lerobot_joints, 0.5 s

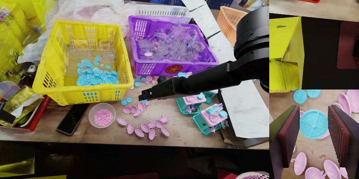R joints -42 73 60 -107 39 95 67, 453 -15 146, 35 32 -88, 15 -95 -29, 28. L joints 51 72 -96 -113 -49 142 -50, 366 465 179, -2 -2 -100, 0 -100 2, 86. Camera 211 83 576, 55 -11 -83, -8 -99 8
{"right_j1.pos": -42.5, "right_j2.pos": 73.2, "right_j3.pos": 60.1, "right_j4.pos": -107.2, "right_j5.pos": 39.2, "right_j6.pos": 94.9, "right_j7.pos": 66.9, "right_grip.pos": 33, "left_j1.pos": 51.1, "left_j2.pos": 72.0, "left_j3.pos": -96.3, "left_j4.pos": -113.2, "left_j5.pos": -48.8, "left_j6.pos": 142.3, "left_j7.pos": -49.7, "left_grip.pos": 100}

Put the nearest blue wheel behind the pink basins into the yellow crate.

{"right_j1.pos": -32.7, "right_j2.pos": 73.6, "right_j3.pos": 67.2, "right_j4.pos": -105.1, "right_j5.pos": 47.5, "right_j6.pos": 101.5, "right_j7.pos": 64.6, "right_grip.pos": 27, "left_j1.pos": 51.1, "left_j2.pos": 72.0, "left_j3.pos": -96.3, "left_j4.pos": -113.2, "left_j5.pos": -48.8, "left_j6.pos": 142.3, "left_j7.pos": -49.7, "left_grip.pos": 100}
